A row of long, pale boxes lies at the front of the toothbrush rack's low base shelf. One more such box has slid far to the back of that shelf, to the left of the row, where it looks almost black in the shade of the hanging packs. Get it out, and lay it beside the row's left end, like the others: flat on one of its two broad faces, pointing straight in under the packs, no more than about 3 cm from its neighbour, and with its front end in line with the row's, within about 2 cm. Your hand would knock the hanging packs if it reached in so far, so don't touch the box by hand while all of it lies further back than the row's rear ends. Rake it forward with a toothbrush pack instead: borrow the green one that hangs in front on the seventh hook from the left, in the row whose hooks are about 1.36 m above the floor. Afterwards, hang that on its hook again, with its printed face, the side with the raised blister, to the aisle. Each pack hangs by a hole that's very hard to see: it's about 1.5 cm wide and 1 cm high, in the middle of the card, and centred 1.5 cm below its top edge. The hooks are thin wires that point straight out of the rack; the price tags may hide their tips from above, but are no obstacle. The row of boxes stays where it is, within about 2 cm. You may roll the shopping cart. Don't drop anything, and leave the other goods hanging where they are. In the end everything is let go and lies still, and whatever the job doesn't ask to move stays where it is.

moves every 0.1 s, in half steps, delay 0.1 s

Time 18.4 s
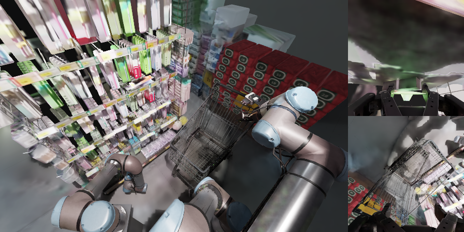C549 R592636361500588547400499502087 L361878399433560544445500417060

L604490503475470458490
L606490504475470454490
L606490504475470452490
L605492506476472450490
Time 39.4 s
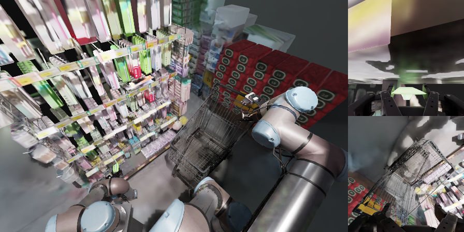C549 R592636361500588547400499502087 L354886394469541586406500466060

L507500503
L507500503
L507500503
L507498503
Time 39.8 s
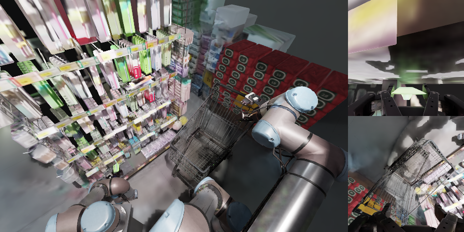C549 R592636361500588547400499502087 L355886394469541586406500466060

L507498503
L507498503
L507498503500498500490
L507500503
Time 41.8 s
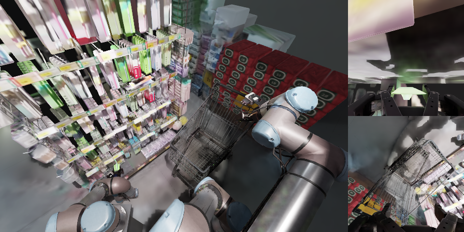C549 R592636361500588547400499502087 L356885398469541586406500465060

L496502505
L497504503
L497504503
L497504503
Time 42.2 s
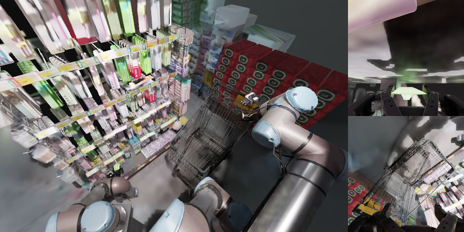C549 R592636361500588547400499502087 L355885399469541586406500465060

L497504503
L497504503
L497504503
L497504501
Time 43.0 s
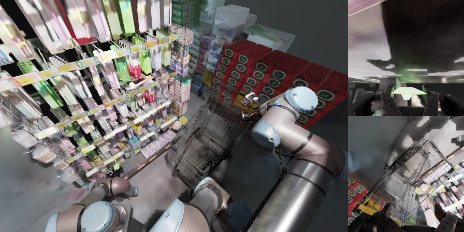C549 R592636361500588547400499502087 L354885401469541586406500465060

L499502504
L496502505
L496502505
L495502507
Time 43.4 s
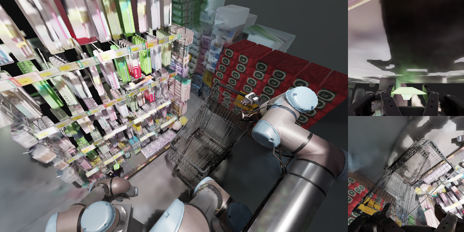C549 R592636361500588547400499502087 L354885402469541586406500465060

L497504503
L497504501
L499504497
L501504498
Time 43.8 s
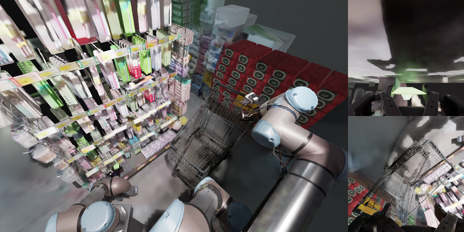C549 R592636361500588547400499502087 L354885402469541586406500465060

L501504496
L501504496
L501504496
hold
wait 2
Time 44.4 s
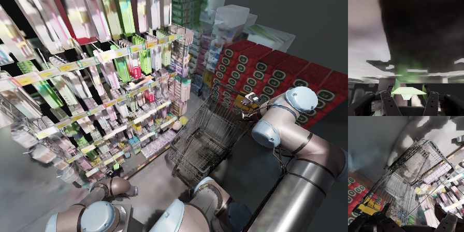C549 R592636361500588547400499502087 L354886402469541586406500466060

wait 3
L506500502500508500490
L513502501500514500490
L522502500500524500490
L529504498500530500490
L536504495500534500490
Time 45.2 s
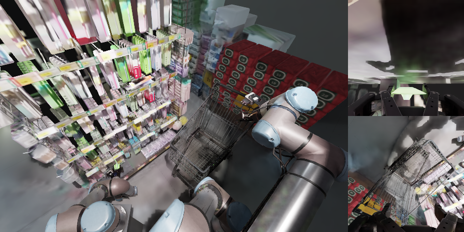C549 R592636361500588547400499502087 L356886402475541588404500472060

L543504493500536500490
L550502491500536500490
L557502490500536500490
L565502486500534500490
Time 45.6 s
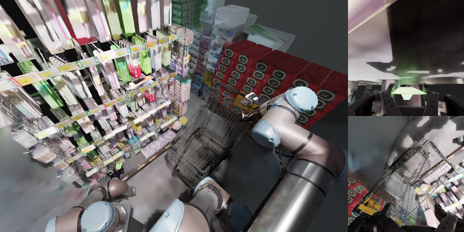C549 R592636361500588547400499502087 L361886401488541590401500487060

L573504483500532500490
L575502482500524500490
L578500481500518500490
L580500481500510500490
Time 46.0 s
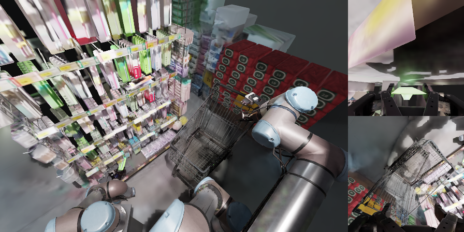C549 R592636361500588547400499502087 L370887399499541591400500499060

L580496481
L577496482500494500490
L577496484500486500490
L575496484500478500490
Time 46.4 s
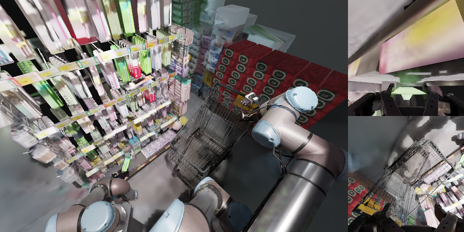C549 R592636361500588547400499502087 L380887396500542591400500500060

L570496484498472499490
L562496472490460498490
L552496460480450497490
L543498454465448491490
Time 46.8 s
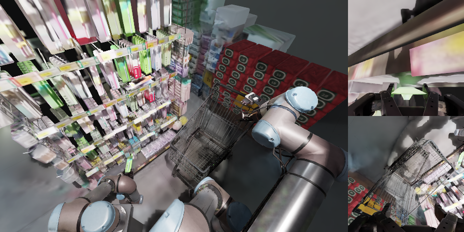C549 R592636361500588547400499502087 L388888394488545589401501487060

L537498454454450487490
L533500457443456481490
L531500463436462476490
L529502468432466470490
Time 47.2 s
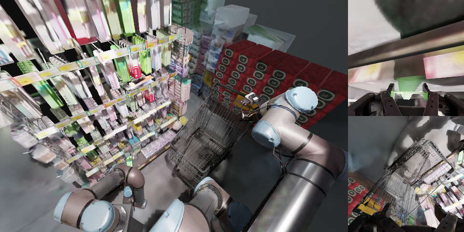C549 R592636361500588547400499502087 L393889388475563574406502467060

L528504470429470467490
L530504473428474464490
L528506472426474463490
L527504474427476461490
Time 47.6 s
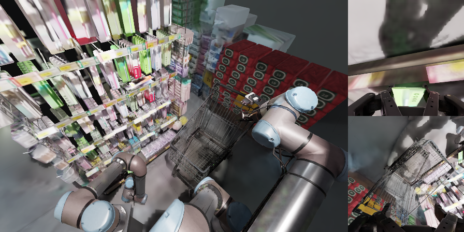C549 R592636361500588547400499502087 L397890385478584549411503455060

L529504475427476461490
L528504477427476461490
L528502477429478462490
L524496481439480468490
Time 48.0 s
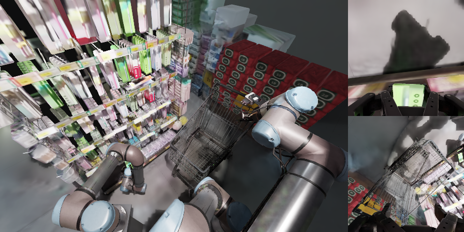C549 R592636361500588547400499502087 L400892382490598519416501446060

L520488486452484473490
L514478492468488482490
L507470498481492488490
L504474501489496494490
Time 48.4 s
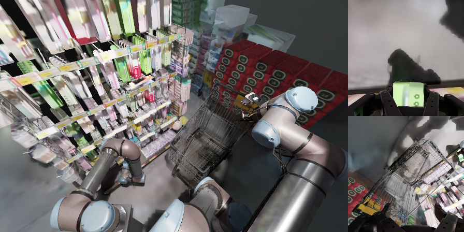C549 R592636361500588547400499502087 L402890380499600500419499441060

L502480501
L501486503
L501492503
L501494503
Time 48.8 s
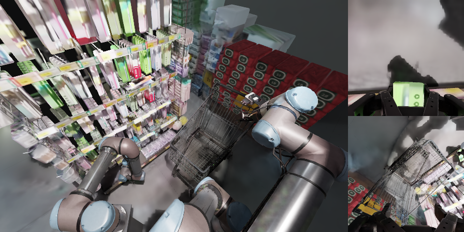C549 R592636361500588547400499502087 L403888380500600497420498440060

L499496504
L499496504
L499498502
hold
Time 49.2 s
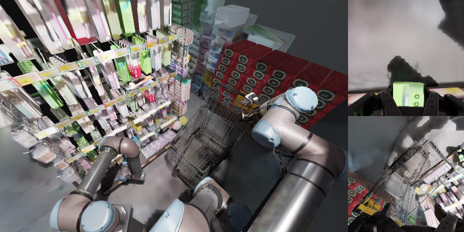C549 R592636361500588547400499502087 L403888380500600497420499440060

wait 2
L512490492503500503490
L525480484509500505490
L558450460517498513490
L588424437525498518490
L609390426537498527490
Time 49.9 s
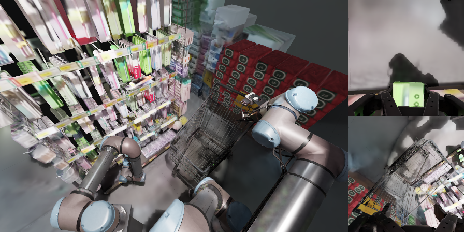C549 R592636361500588547400499502087 L407884377497600501420499440060

L620360422547500535490
L602328445559502542490
L580304469568504545490
L557286496574508547490
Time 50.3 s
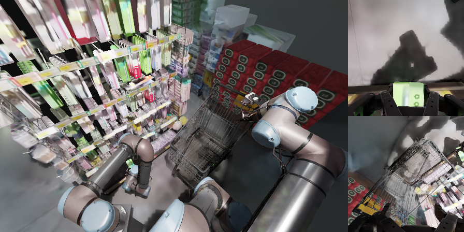C549 R592636361500588547400499502087 L420868369482596521420498440060

L539274515578510549490
L532266529576510548490
L526260538572510547490
L525258546565510542490
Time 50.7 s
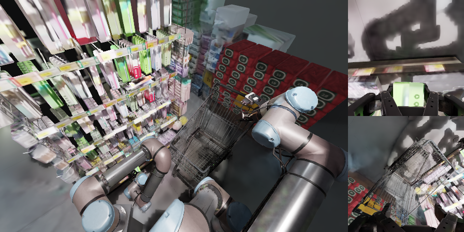C549 R592636361500588547400499502087 L425841370464579549418499442060

L526256550559510537490
L526258555553510531490
L525260559545510528490
L524262561538508523490
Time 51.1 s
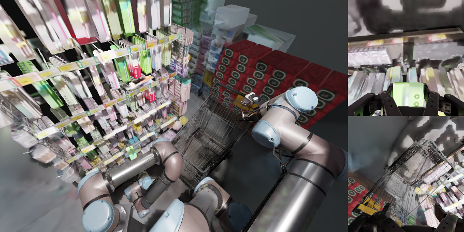C549 R592636361500588547400499502087 L427812377456559568416500445060

L521262562533508519490
L521264564530506518490
L520264565526506516490
L517266567525506514490
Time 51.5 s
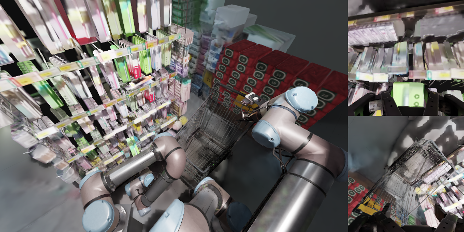C549 R592636361500588547400499502087 L431783385454545576415501448060

L517266567523506513490
L516266566523504513490
L516266566523504513490
L516266566523504513490
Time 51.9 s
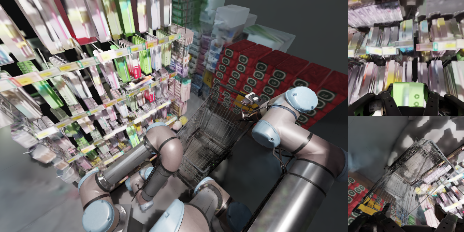C549 R592636361500588547400499502087 L433755393454535581413501450060

L516266566523504513490
L516266566523504513490
L517266567523504513490
L517266568523504513490
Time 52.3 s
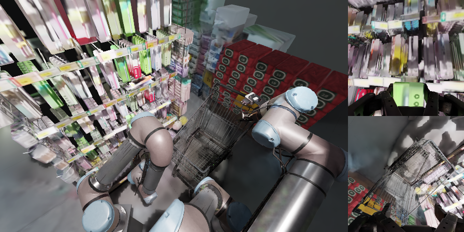C549 R592636361500588547400499502087 L436727401454525585412501452060

L516266570523504513490
L513266573523502513490
L511268579524500516490
L505270588524496516490
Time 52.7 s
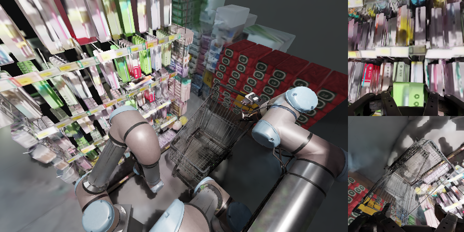C549 R592636361500588547400499502087 L438700410454514588411501454060

L500274596526492516490
L492282610526486516490
L485290623528480517490
L477306634528474517490
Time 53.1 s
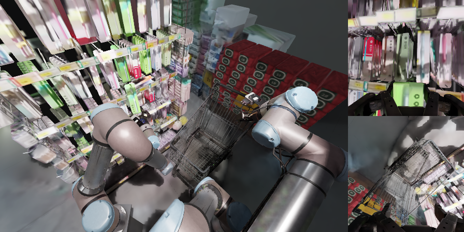C549 R592636361500588547400499502087 L438673423451502587413500451060

L469318642528468517490
L463352636524470516490
L458378627520472514490
L446416614514480509490
